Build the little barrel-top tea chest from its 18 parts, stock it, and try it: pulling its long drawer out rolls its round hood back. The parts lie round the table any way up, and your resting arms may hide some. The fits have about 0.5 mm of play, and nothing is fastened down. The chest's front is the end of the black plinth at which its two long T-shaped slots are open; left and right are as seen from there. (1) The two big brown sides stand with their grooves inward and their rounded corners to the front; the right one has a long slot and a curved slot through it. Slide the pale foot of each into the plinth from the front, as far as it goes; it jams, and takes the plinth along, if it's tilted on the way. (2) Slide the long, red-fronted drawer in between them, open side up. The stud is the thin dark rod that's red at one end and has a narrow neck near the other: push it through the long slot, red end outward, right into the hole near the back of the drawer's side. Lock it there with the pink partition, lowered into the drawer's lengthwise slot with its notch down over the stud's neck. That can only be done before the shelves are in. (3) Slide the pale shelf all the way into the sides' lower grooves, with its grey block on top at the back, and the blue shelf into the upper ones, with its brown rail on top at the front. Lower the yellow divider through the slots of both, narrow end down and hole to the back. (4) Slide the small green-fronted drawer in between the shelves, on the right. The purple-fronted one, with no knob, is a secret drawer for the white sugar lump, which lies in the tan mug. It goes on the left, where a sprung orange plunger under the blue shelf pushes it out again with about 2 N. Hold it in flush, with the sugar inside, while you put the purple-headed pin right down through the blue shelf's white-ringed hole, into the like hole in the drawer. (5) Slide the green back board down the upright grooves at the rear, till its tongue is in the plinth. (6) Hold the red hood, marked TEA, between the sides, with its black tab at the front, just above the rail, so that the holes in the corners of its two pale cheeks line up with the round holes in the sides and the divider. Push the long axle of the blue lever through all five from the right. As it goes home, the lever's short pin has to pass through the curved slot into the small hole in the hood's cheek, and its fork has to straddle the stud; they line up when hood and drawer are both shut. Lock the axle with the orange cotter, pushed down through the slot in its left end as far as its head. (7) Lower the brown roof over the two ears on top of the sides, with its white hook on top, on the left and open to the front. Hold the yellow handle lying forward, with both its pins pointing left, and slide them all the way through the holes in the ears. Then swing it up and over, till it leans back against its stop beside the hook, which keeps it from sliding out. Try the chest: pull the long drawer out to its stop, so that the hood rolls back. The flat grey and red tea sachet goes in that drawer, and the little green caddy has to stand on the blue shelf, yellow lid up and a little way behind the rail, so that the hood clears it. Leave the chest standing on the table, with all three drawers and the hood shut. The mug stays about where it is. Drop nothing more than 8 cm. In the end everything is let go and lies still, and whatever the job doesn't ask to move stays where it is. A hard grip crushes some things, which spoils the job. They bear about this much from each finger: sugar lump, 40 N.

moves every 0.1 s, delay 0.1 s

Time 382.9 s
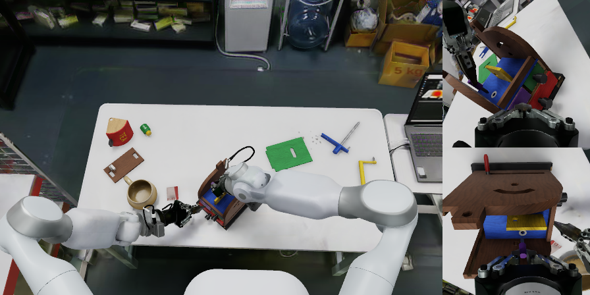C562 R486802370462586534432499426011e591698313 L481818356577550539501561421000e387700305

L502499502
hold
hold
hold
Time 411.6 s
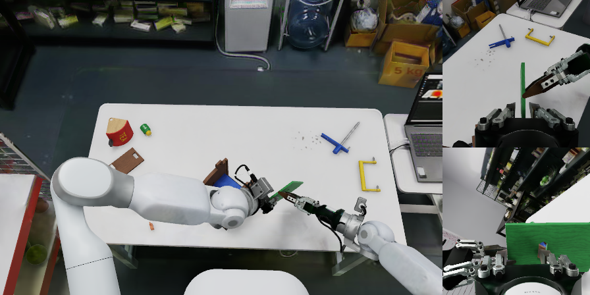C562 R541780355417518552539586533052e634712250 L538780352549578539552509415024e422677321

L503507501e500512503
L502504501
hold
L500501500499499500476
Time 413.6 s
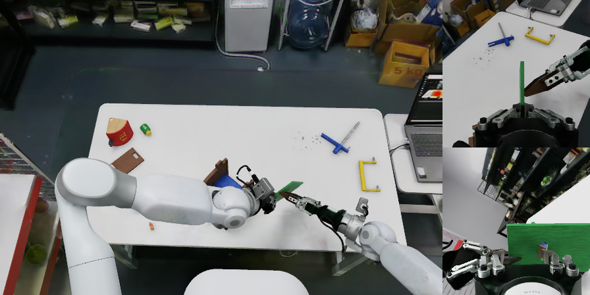C562 R543780354417517552539586534062e634711249 L539782353548579538553509415006e423680322

R509500494
R508500495
R508499494
R509500494
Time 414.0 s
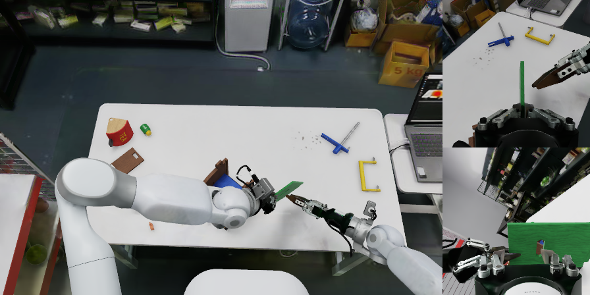C562 R548779352417517553539586533062e635709245 L539782353548579538553509415006e423680322

R507500495
R507500495
R507499496
R507500496
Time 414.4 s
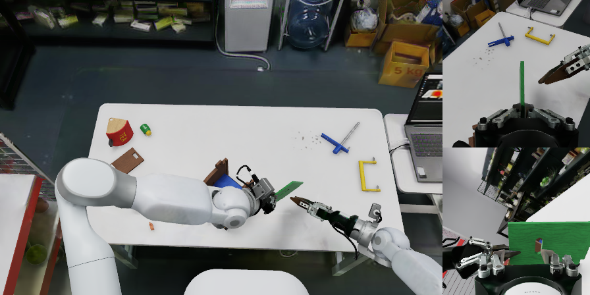C562 R551778350417517552539586533062e635707244 L539782353548579538553509415006e423680322

R505500497
R503501498
hold
hold
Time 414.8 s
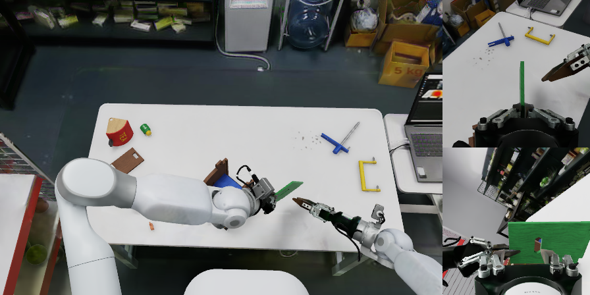C562 R552778349417518553539586533062e635707243 L539782353548579538553509415006e422678321

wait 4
L496485503499504502496
L492471506499508504495
L491460515501508503495
L495473511502505501495
L494474509501505502495e502466488
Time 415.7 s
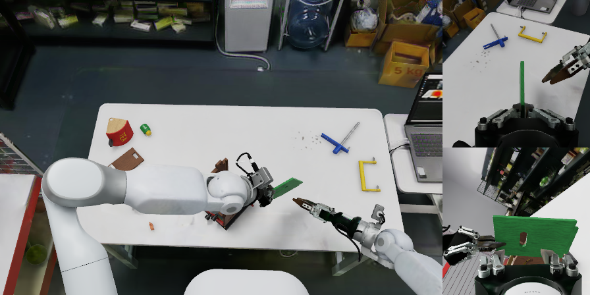C562 R552778349417518552539586533062e635707243 L536772355549581533543511410006e419670318

L492470505499508504495e506457484
L489461515502509505495
L492475512502505503495
L492476511501505503495e508469485
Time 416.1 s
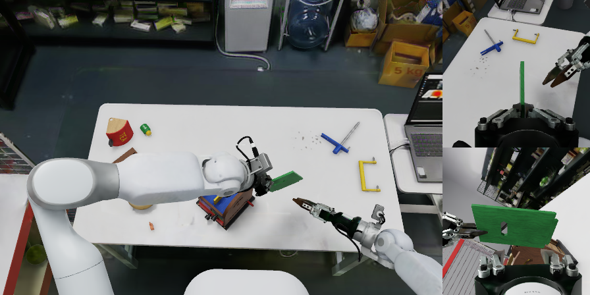C562 R552778349417518552539586533062e635707243 L534760358548584527532512406006e420657312

L490472507499509505495e512462481
L487462517502510506495
L490477513502505503495
L491478511501506503495e512477486
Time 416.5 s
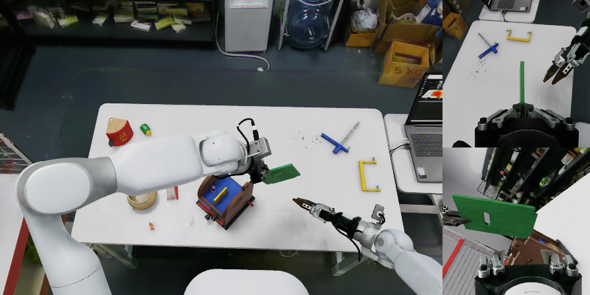C562 R552778349417518552539586533062e635707243 L530750361546586521519514403006e423646306

L487475509499512506495e518473484
L487471517502509505496
L486475518501510505495
L484477514499515507496
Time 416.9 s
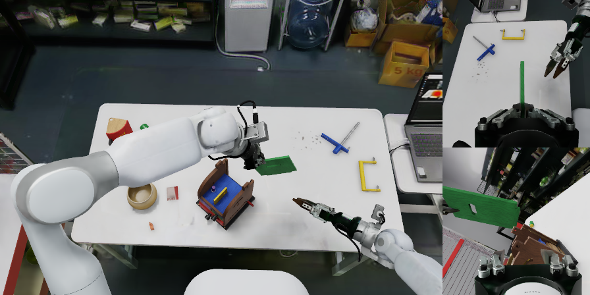C562 R552778349417518552539586533062e635707243 L525741362541590511500513401006e428640303

L483480521501515507495
L483486521501515507495
R486505496499503499500 L485497516500514507495
R473510493498507498500 L487504516500512506495
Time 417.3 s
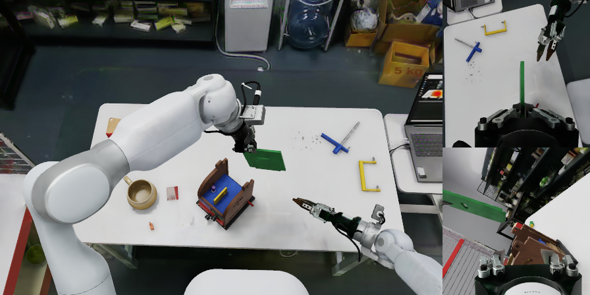C562 R551779349418519555541585532062e635707243 L519735369533594503475512404006e433640304

R469507489498506499500 L489507511499509505495e503517515
R469506488498506499500 L489511511499510505495e500521517
R468508490498507499500 L492514510499512504495
R469507489498505500500 L493514510499510504495
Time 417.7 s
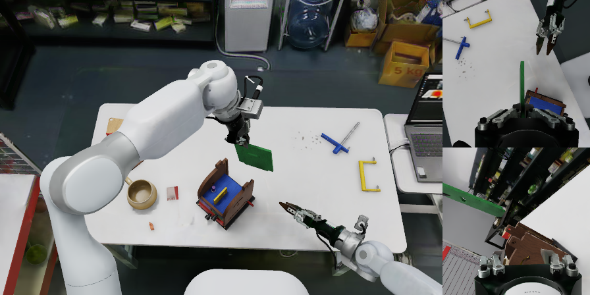C562 R541783347425522562547584526062e635707242 L514739373526597498460509409006e436645308

R468507489498506500500 L491518509499510505495
R469508491498507499500 L488521511499511505495e505523515
R468507488497505500500 L489521509499509504495e502524515
R481503493 L498512504499504501495
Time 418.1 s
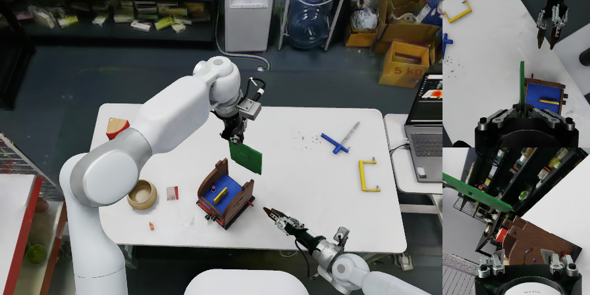C562 R528787343432526569551584518062e634711245 L509747378517598494444505417006e441652314

R484502494499502500500 L498509503499504501495
R486504497499503499500 L497511504499506502495
R483503494499502500500 L496513504499505502495
R487502496499502500500e497512501 L496511503500504502495
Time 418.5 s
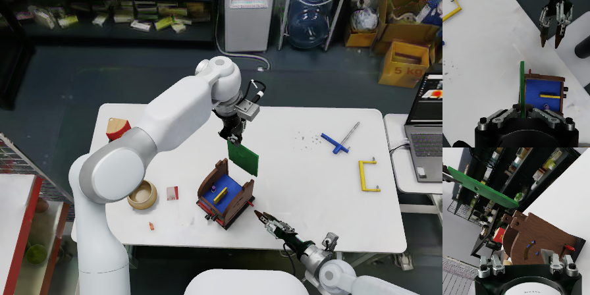C562 R523789342435527571552584515062e634715247 L508751379514599492438503421006e442657316

R489502496499502500500e498511500 L496508502500503502495e498511505
R491500498 L497507502e497511506
R491500499500502500500 L501506501499502500495
R492501499 L498506502499503501495
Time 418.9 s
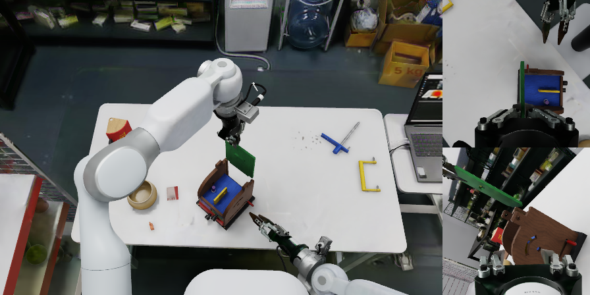C562 R520790341438529573554583513062e633718248 L506754381511599492435501424006e443660318

R490500497499501500500 L499506501500503501495
R494501498 L499505501
R495499499 L500503500
L500502499
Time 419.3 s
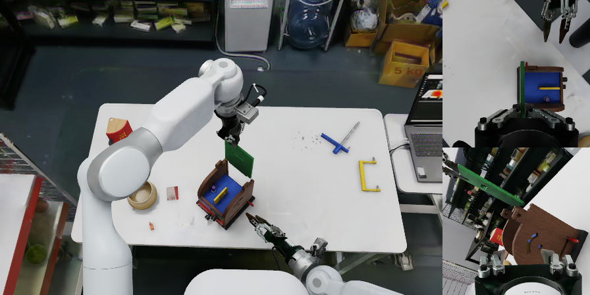C562 R518790340438529573554584512062e632720249 L506755381510599492433501426006e444661318

hold
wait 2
L500503499
L500505499
L499506499
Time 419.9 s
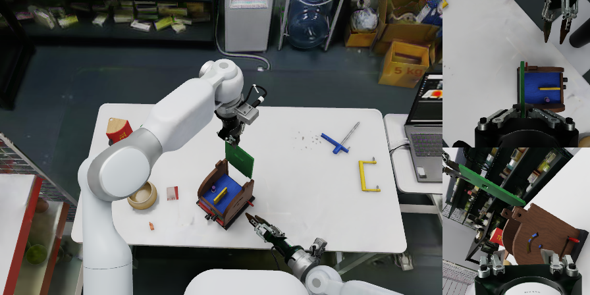C562 R517790340438529573554584512062e632720249 L506756381510599492433501426006e444661319

L499505499
L499505500
L499505500e498508503
L500505500e498508503
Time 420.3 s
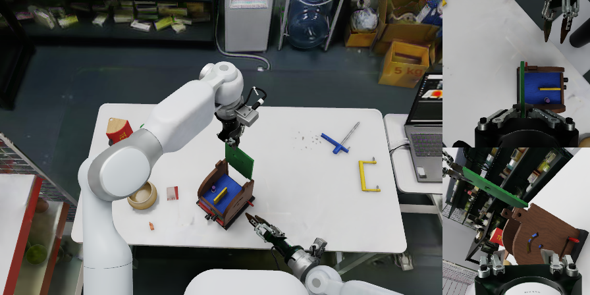C562 R517790340438529573554584512062e632720249 L506758381510599492433500426006e443662319

L502504498
L502505499
L502507499
L502508499
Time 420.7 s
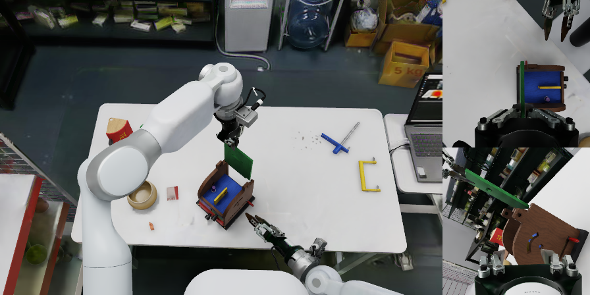C562 R517790340438529573554584512062e632720249 L505759381510599492433501426006e442663319

L502510498
L501509498
L501508498
L500508498
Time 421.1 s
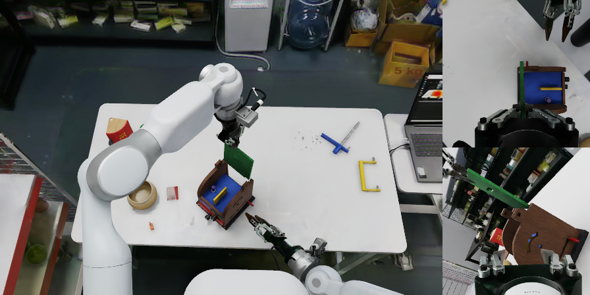C562 R517790340438529573554584512062e632720249 L506759381510599492433501426006e442663319

L500508498
L500508498
L500508498
L500508498
L500508498
L500508498
L500508498
L500508498
L500508498
L500508498
L500505498
L500501498
L500498498
L500495499
L500492500
L501489500
L502491500
